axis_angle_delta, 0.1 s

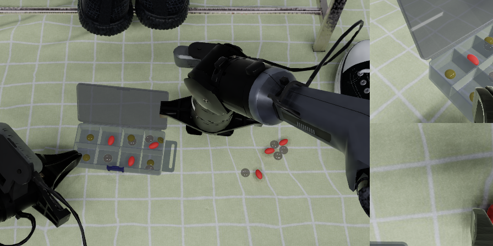R 333 -58 13, 16 -1 -99, -10 -100 -1, 17. L 270 145 31, 61 -65 -45, -72 -69 1, 0. Camera 12 -1 714, 42 -3 -91, -1 -100 2

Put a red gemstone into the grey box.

right position: 0.0 0.0 -0.1; rotation: 0.11 0.08 -0.99 0.7; gripper: 1.7
left position: 0.2 0.2 -0.7; rotation: 0.59 0.61 0.53 1.2
